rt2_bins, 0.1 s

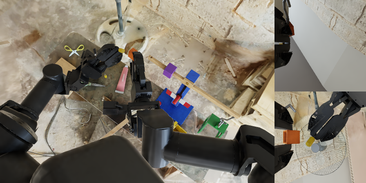R 420 225 436, 71 70 -7, 18 -8 98, 32. L 409 298 433, 62 -51 59, -20 63 75, 4. Camera 148 18 995, 29 21 -93, 58 -81 0

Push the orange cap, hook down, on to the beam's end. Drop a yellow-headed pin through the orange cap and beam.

0 133 129 121 128 125 129 255 127 127 133 120 126 127 255
